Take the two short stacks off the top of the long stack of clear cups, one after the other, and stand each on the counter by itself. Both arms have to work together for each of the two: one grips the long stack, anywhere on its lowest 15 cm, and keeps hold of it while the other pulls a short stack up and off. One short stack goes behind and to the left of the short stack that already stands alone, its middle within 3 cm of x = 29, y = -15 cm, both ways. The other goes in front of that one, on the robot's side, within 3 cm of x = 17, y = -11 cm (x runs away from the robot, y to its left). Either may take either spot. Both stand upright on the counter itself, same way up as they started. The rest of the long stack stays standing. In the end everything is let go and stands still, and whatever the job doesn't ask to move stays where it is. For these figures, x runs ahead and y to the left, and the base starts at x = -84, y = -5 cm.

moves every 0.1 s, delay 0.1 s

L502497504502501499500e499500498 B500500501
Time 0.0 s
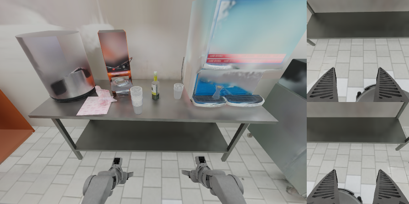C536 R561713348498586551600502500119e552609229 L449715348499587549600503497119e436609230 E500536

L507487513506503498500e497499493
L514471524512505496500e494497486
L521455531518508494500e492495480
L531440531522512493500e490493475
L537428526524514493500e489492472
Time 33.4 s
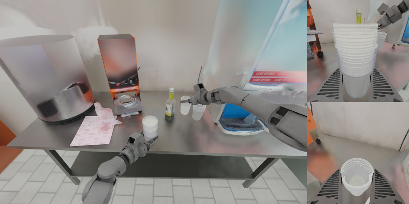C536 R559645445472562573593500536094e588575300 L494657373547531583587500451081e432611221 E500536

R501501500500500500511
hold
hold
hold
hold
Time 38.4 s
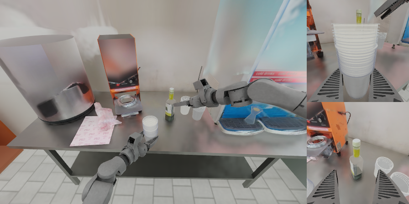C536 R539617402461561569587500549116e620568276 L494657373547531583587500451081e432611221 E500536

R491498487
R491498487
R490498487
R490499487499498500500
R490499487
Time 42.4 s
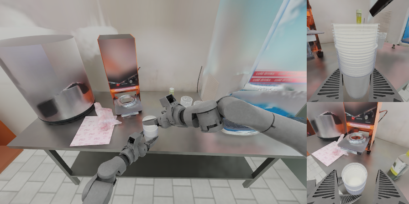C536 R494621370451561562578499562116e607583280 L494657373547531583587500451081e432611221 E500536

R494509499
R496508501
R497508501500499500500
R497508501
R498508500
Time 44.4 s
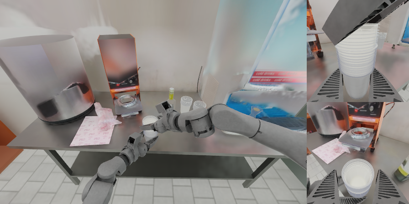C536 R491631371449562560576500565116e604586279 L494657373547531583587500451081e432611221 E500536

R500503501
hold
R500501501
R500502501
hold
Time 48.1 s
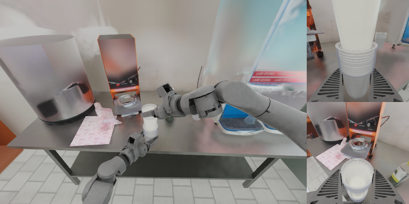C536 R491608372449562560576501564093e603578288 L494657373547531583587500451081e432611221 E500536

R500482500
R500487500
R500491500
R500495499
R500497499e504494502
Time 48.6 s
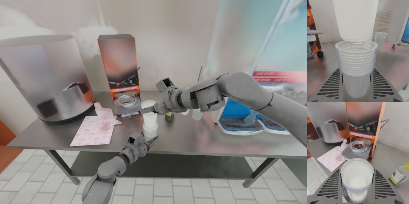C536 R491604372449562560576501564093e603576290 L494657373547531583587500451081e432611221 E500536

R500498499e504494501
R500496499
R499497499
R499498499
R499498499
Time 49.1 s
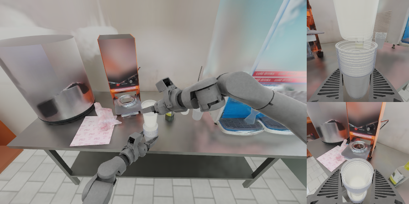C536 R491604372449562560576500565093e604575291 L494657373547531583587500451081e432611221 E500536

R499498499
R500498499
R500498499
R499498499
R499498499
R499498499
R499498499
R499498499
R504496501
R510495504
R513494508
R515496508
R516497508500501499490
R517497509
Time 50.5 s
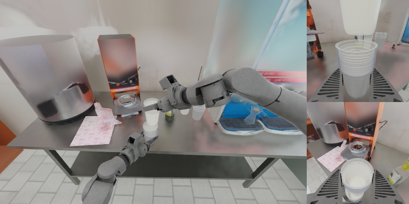C536 R495602374448562560576501565093e606572290 L494657373547531583587500451081e432611221 E500536

R516498509501501499490
R516499509
R516500509501502499490
R517502509
R516503509
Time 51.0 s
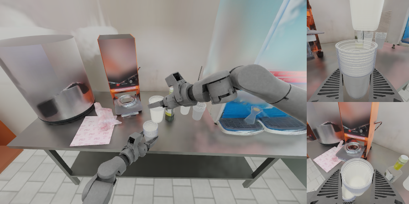C536 R501601378449561561577500564093e610570288 L494657373547531583587500451081e432611221 E500536

R517503509
R517504509500502499490
R517505509
R516505508
R516505509
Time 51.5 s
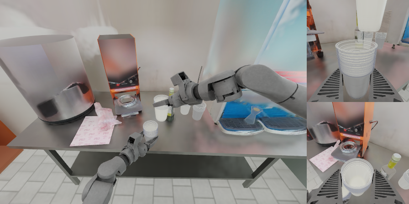C536 R508602382450561562578500563093e612569285 L494657373547531583587500451081e432611221 E500536

R516505509500502500490
R516505509
R515505509
R515505509
R515505509500502499490
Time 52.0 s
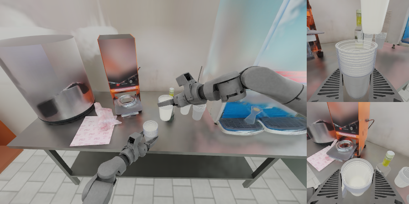C536 R514605386451561562578501562093e615569283 L494657373547531583587500451081e432611221 E500536

R515506509
R514506509
R514507509
R514508509500502500490
R514509508
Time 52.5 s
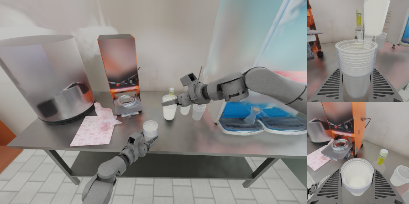C536 R520607390452561563580500560093e616568281 L494657373547531583587500451081e432611221 E500536

R513509507
R514510507
R514510508500502500490
R514510507
R513511507
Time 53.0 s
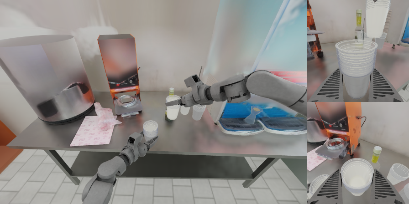C536 R525610393453561564581501559093e618568279 L494657373547531583587500451081e432611221 E500536

R513511507
R513511507500501499490
R512511507
R512511507500502499490
R512511507
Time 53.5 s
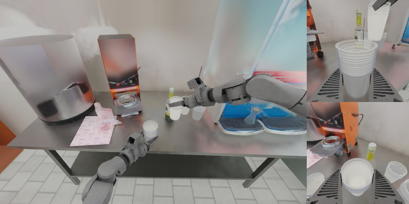C536 R530615397454561564581500558093e618569278 L494657373547531583587500451081e432611221 E500536

R512511507
R512511507
R512511507500501500490
R512512506
R512513506499502500490
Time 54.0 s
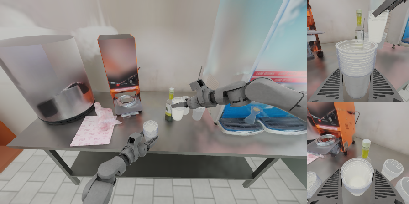C536 R535619400455561565582500557093e618570277 L494657373547531583587500451081e432611221 E500536

R512513506
R510512506
R509512506
R509512506500501499490
R509513506
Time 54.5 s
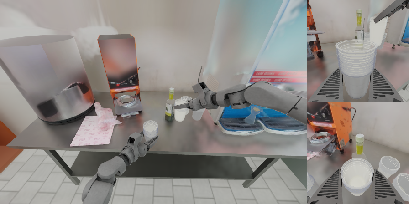C536 R540624404456562565583500556093e618571277 L494657373547531583587500451081e432611221 E500536

R509513506500501500490
R509513506
R509513506
R508513506500501500490
R508513506
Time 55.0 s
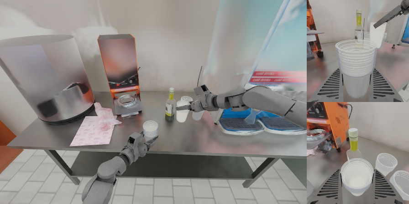C536 R544629407457561566584500554093e617573277 L494657373547531583587500451081e432611221 E500536

R508514504500501500490
R508514504
R506514504
R504510503500501499490
R504509502
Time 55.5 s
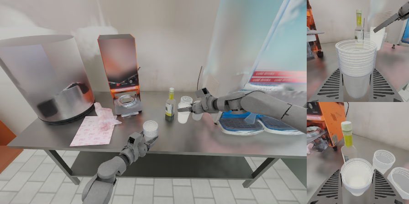C536 R547635410458561567585500553093e616574277 L494657373547531583587500451081e432611221 E500536

R504510502
R505511502
R504510502
R503509502500501500490
R502506501
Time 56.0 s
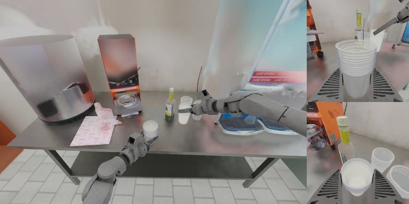C536 R548638411458561567585500553093e615576277 L494657373547531583587500451081e432611221 E500536

R502507500
R503508501
R503508500
R502507500
R502507500
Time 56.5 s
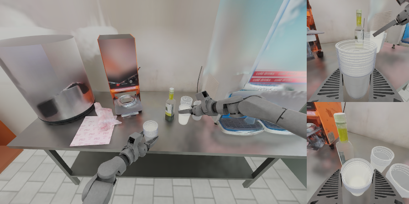C536 R549640412459561568585500552093e614577277 L494657373547531583587500451081e432611221 E500536

R502506500
R501506500
R501506500
R501506500
R502505500
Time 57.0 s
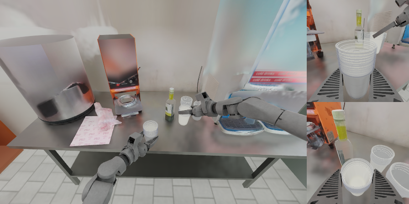C536 R549642412459561568585500552093e614577277 L494657373547531583587500451081e432611221 E500536

R502505499499501500490
R501505499
R501505499
R501506499
R501507498
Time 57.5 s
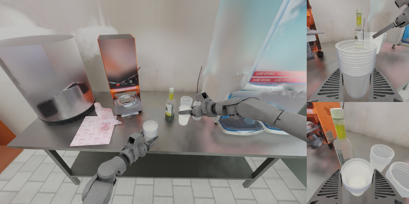C536 R549643413459561568586500551093e613578277 L494657373547531583587500451081e432611221 E500536

R501507498
R501506499
R501505499
R501504499
R501503499
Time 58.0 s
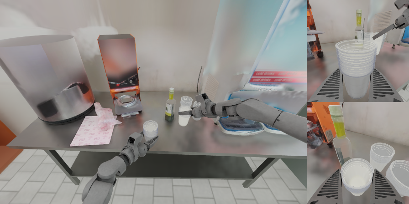C536 R550644412459561568586501551093e613578277 L494657373547531583587500451081e432611221 E500536

R501503499
R500503499
R500503499
R501502499
R501502499
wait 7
R500500500500500499514 L500500500500500500531
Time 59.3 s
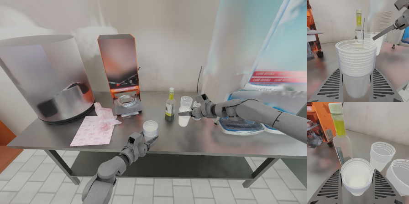C536 R549645412459561567586501551093e613578277 L494657373547531583587500451081e432611221 E500536

R500500500500500499514 L500500500500500500531
R500500500500500500511 L500500500500500500520
hold
hold
hold
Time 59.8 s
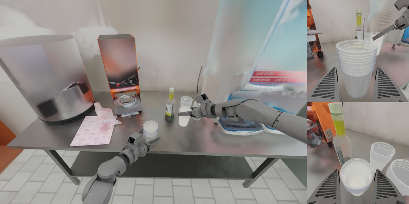C536 R550645412459561568586500551104e613578276 L494657373547531583587500451110e432611220 E500536

hold
R502495496 L498495497
R504491493 L496491493
R505489491 L494491491
R507491490 L495492490
R507491490 L495491489
R507491490 L495491489
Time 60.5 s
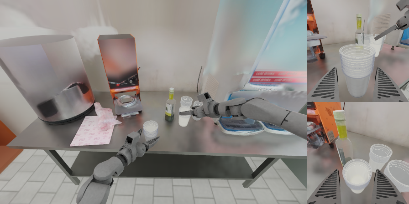C536 R552640409459561568586500552104e617575274 L491651370546530583587500451110e431610216 E500536

R506491490 L495491489
R507491490 L495491490
R507490490 L495491490
R507490490 L495491489
R506491489 L496491489
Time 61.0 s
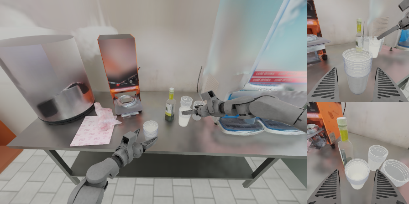C536 R554634404459561568586500552105e621571270 L489646365546530583587500451110e430608211 E500536

R506491489 L496492490
R507491490 L495491490
R507491490 L495491489
R507491490 L496491489
R506491490 L496492490
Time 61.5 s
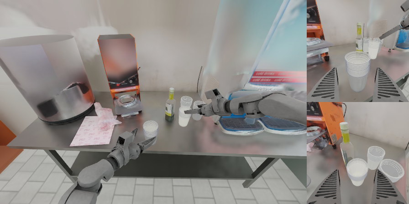C536 R557629400459561568586500552105e625567266 L486641361546530583587500451110e429606206 E500536

R506491491e504498491 L496492490
R504495495e501502494 L498496494
R500509492 L500499497
R499506495
R499502498
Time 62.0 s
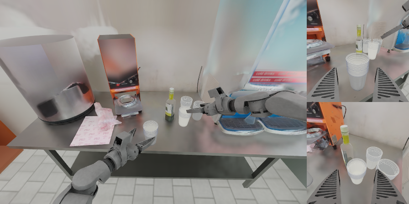C536 R558627398459561568586500551105e626566264 L485639359546530583587500451110e428605204 E500536

R500501498
hold
hold
hold
hold
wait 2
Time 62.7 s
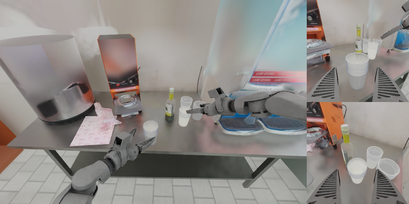C536 R558627398459561568586500551105e626566264 L485639359547531583587500451110e428605204 E500536

hold
hold
hold
hold
hold
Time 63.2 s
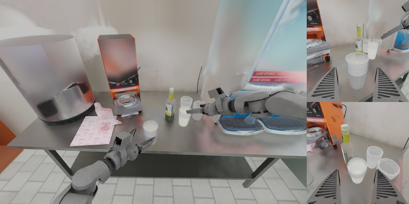C536 R558627398459561568586500551105e626566264 L485639359547531583587500451110e428605204 E500536

hold
hold
hold
hold
hold
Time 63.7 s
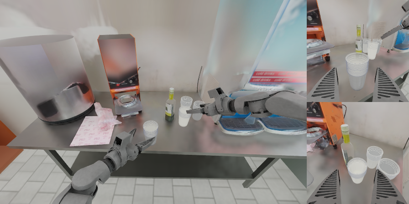C536 R558627398459561568586500551105e626566264 L485639359547531583587500451110e428605204 E500536

hold
hold
hold
hold
hold
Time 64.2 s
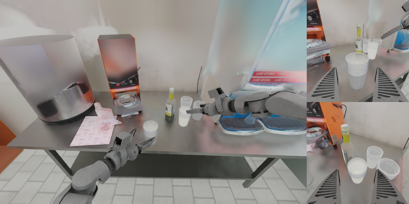C536 R558627398459561568586500551105e626566264 L485639359547531583587500451110e428605204 E500536

done
